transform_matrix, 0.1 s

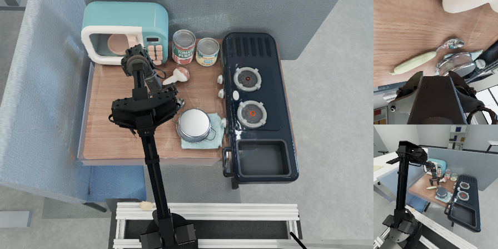R 323 16 55, -57 -42 -70, 30 -90 30, 44. Camera -3 -3 732, 38 -5 -92, -1 -100 5
matrix: 0.761 0.303 -0.574 0.323 0.040 -0.904 -0.425 0.016 -0.648 0.300 -0.700 0.055; gripper: 0.044

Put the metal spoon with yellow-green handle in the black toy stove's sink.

matrix: 0.822 0.152 -0.549 0.323 -0.057 -0.937 -0.344 0.016 -0.567 0.314 -0.762 0.058; gripper: 0.045
